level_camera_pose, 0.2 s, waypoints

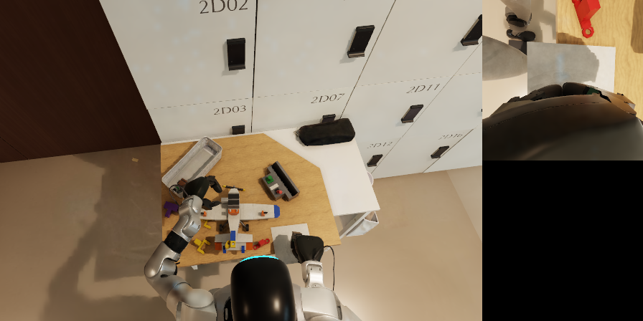R 173 1067 234, -36 92 14, -13 -20 97, 0, tips -27 81 126, -24 86 121, -56 43 54. L -80 976 383, 62 79 0, 0 0 100, 29, tips 7 66 130, 4 100 132, 43 42 58. Camera 1115, 0 88 47, 100 0 0
R543767308464592514487480597000t500500500i500500500m500500500 L480744346562579500500500600029t500500500i500500500m500500500

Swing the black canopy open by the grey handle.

Ri500501500 L481743346564577501500499600035t500501500i500499500
